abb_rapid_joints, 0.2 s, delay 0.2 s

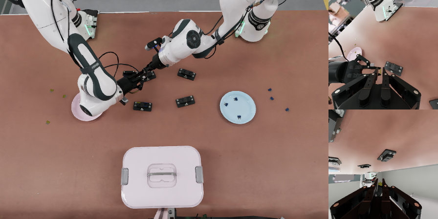R joints 21 36 5 -110 57 98 34, 334 -107 112, -70 61 -38, -67 -74 4, 16. L joints -20 34 -43 -119 -29 171 114, 321 -92 129, -11 -61 -79, -70 61 -37, 17. Camera 869 28 1034, -35 -3 -94, -1 100 -2
T_ROB_R: MoveAbsJ [20.9,36.2,5.3,-110.2,57.1,97.6,33.7], vmax, fine, tool0;
T_ROB_R: g_MoveTo 16.4;
T_ROB_L: MoveAbsJ [-19.6,34.2,-42.8,-119.2,-29.0,170.9,113.6], vmax, fine, tool0;
T_ROB_L: g_MoveTo 17.4;

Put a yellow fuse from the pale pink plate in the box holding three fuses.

T_ROB_R: MoveAbsJ [20.9,36.2,5.4,-110.2,57.1,97.7,33.7], vmax, fine, tool0;
T_ROB_R: g_MoveTo 3.1;
T_ROB_L: MoveAbsJ [-19.3,34.4,-43.1,-119.2,-28.8,171.0,113.6], vmax, fine, tool0;
T_ROB_L: g_MoveTo 0.0;
